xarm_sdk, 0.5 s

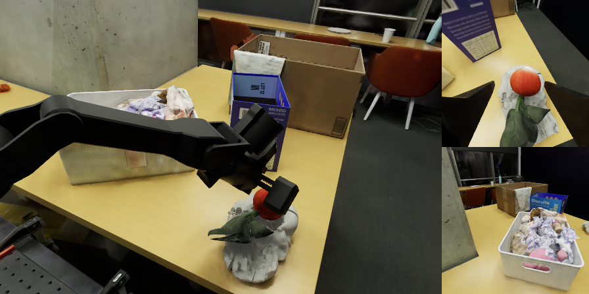R 469 -383 153, 65 -28 -70, -40 -92 -1, 86. Camera -9 -422 551, 81 22 -55, 30 -95 6
arm.set_servo_cartesian([469.3, -382.7, 152.9, -178.9, -45.3, -24.6])
arm.set_gripper_position(850)

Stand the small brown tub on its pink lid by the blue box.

arm.set_servo_cartesian([485.4, -259.4, 223.5, -179.6, -42.0, -27.5])
